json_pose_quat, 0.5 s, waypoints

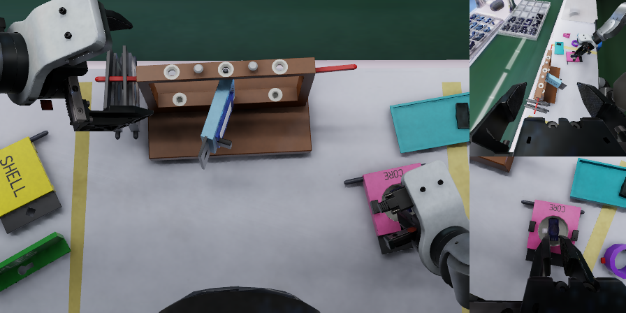R 204 -194 21, 48 19 -86, 37 -93 0, 13. L 302 101 251, 19 -74 -64, -97 -25 1, 82. Camera 87 5 847, 22 1 -98, 0 -100 -1
{"right": {"position": [0.204, -0.194, 0.021], "rotation": [0.049, -0.946, -0.184, -0.262], "gripper": 0.013}, "left": {"position": [0.302, 0.101, 0.251], "rotation": [0.262, 0.718, -0.552, 0.333], "gripper": 0.082}}

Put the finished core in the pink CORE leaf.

{"right": {"position": [0.203, -0.194, 0.021], "rotation": [0.049, -0.947, -0.183, -0.261], "gripper": 0.028}}
